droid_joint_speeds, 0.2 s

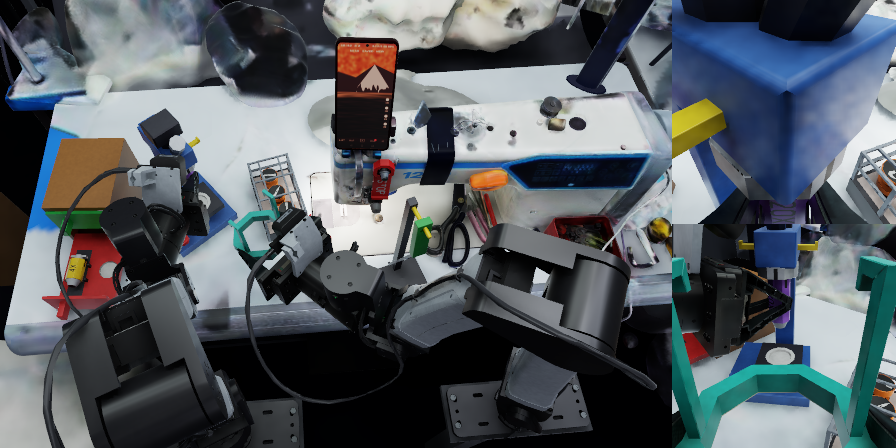R joints 62 98 27 63 17 2, 244 142 147, 71 69 -13, 70 -71 0, 78. L joints 21 79 18 45 29 7, 360 265 140, 96 -14 -25, -14 -99 1, 24. Camera -105 65 826, 47 -4 -88, -8 -100 0

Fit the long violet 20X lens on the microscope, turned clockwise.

[0.00, 0.00, 0.00, 0.00, 0.00, 0.00, 0.26, 0.19, 0.11, 0.10, -0.08, 0.47, 0.17, 0.81]
